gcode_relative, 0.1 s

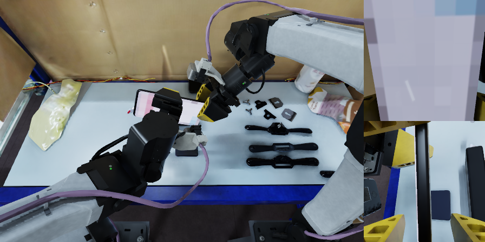R 274 -4 152, -26 69 -67, 95 6 -31, 44. L 269 82 164, 94 -14 -31, -27 27 -92, 79. Camera -20 46 562, 54 -1 -84, -1 -100 0

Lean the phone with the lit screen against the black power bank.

T1 G91 G1 X0.1 Y0.8 Z-0.4 A0.0 B0.0 C0.0 S43.3
T2 G91 G1 X0.0 Y0.0 Z0.0 A0.0 B0.0 C0.0 S64.2
